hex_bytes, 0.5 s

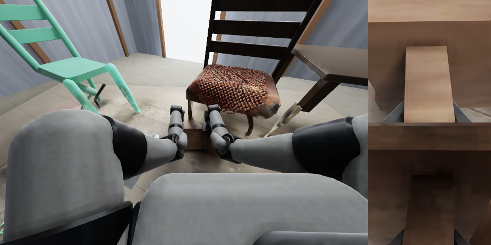R 170 636 503, -6 99 12, 100 6 0, 26. L -48 638 501, 6 99 11, 100 -6 0, 27. Base. Camera 683, 0 72 70, 100 0 0

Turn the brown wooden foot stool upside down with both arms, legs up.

800800800800800800CC8800800800800800800C848D68E4800
